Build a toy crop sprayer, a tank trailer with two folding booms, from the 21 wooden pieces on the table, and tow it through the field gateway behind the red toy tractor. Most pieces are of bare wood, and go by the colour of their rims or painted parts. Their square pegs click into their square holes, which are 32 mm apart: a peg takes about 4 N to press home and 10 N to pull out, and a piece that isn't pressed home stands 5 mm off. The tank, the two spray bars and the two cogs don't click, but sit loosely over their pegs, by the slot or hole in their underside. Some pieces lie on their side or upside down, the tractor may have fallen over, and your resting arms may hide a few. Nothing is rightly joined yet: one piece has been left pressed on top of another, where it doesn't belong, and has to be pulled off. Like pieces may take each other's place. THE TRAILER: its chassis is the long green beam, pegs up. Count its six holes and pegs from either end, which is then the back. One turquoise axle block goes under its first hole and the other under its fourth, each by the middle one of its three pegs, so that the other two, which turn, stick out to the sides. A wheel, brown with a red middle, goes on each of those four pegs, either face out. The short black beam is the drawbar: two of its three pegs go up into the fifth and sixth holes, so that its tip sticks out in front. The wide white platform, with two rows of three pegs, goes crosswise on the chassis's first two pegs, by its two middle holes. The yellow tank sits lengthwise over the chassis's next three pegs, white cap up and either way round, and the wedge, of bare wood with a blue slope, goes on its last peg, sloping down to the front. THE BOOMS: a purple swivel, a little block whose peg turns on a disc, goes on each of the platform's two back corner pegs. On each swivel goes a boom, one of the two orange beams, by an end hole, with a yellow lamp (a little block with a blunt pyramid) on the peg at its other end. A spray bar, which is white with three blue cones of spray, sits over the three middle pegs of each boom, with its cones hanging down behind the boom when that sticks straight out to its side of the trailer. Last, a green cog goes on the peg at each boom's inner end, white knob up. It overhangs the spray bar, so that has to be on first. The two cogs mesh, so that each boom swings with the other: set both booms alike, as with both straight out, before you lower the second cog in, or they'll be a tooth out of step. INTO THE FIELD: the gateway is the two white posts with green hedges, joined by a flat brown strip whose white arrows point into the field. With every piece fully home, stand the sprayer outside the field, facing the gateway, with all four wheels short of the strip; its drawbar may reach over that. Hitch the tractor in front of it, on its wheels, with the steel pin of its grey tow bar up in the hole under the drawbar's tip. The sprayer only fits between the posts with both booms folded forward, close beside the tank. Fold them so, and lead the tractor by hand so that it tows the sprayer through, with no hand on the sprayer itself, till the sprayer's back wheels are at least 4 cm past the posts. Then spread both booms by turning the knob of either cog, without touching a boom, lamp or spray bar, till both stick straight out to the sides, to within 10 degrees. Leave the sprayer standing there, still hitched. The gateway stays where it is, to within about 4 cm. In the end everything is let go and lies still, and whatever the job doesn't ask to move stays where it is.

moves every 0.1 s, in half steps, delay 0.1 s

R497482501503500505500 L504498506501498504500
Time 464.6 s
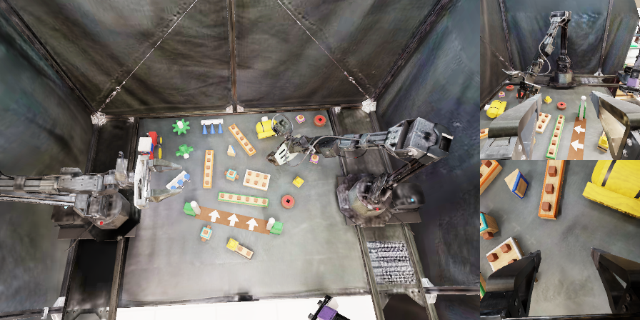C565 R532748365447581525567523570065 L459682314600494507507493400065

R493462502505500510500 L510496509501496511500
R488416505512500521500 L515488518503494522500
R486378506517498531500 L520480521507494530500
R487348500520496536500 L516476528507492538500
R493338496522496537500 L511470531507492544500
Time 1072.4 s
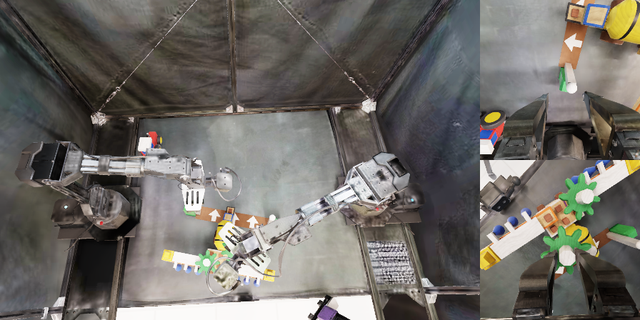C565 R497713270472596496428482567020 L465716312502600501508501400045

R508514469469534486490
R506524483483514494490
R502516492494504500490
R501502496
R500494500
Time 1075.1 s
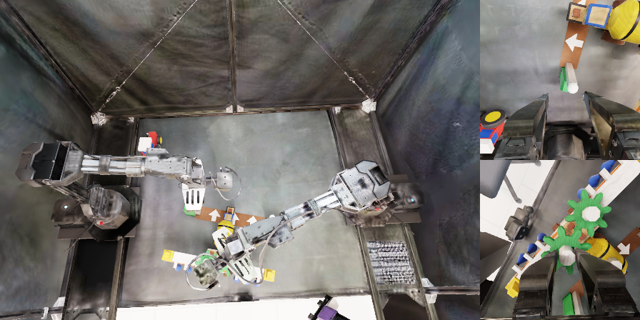C565 R493716262479597484443501582020 L466716312501600501508501400045

R501520485
R502520488
R503516490
R506514489
R506512489
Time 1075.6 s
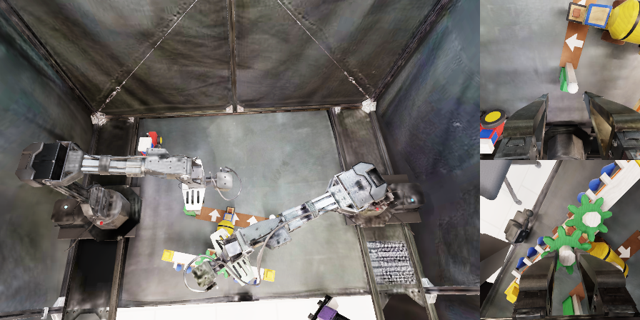C565 R492717261478596484443501582020 L466716312501600501508501400045

R506514489
R506512489
R505512491
R504512495
R501506498
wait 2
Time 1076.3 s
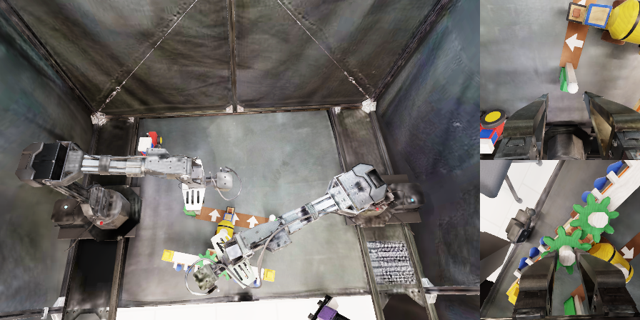C565 R493719260480597484442501581020 L466716312501600501508501400045

hold
hold
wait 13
R502504501497502501490
R504504501
R508506501
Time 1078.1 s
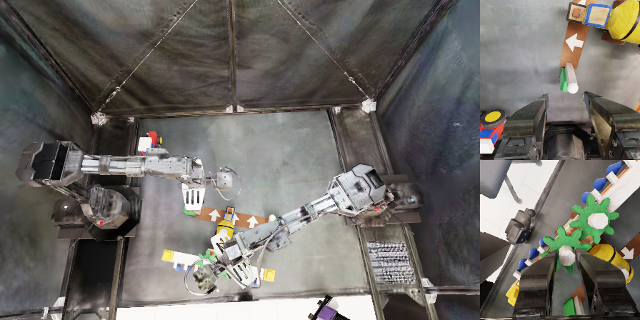C565 R492719260479597484442501582020 L466716312501600501508501400045

R505498504
R506494502
R506494502
R506496502
R506494502
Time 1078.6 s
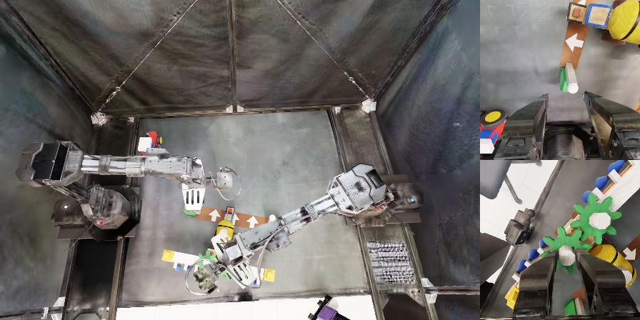C565 R492721260479596484442501582020 L466716312501600501508501400045

R506498502
R503496503
R503496503
R501496503
hold
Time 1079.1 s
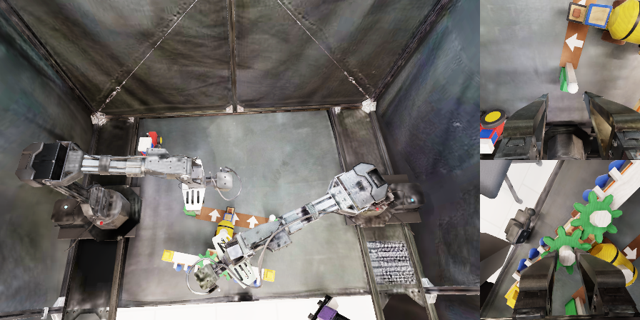C565 R493721260479596484442501582020 L466716312501600501508501400045

R498502499
R497504501
R497504501
R497506501
R499508504
R500508500
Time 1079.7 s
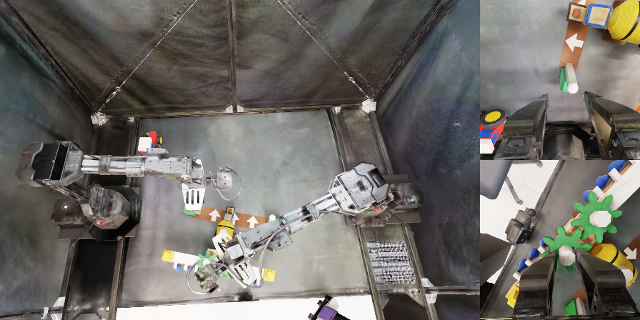C565 R493721260479596484442501582020 L466716312501600501508501400045

R500506500
R499504502
R500506500
R499506502
R499504502
R499504502
hold
R500504500
R499504502
R501506503
hold
R500504500
R500506500
R501506498
R501508498
R500514500
R501510498
R500508500
R500508500
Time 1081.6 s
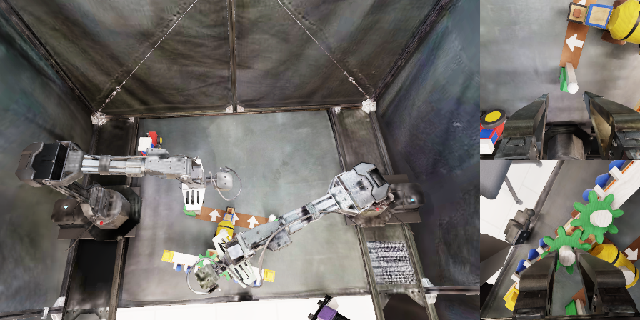C565 R493722260479596484443501582020 L466716312501600501508501400045

R501504498
hold
R500506500
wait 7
R500500500500502500517
R500500500500502500517
R500498500500500500514
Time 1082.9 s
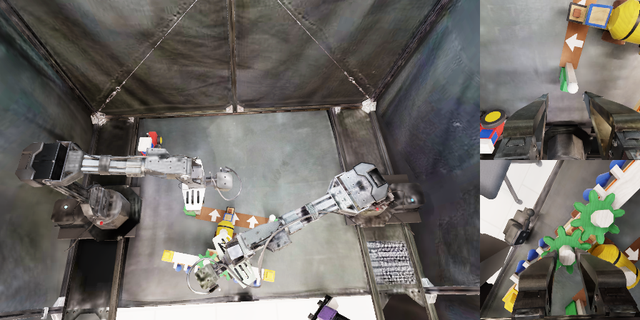C565 R493723260479596484443501582027 L466716312501600501508501400045

hold
hold
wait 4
R502484501
R505468504
R519446500
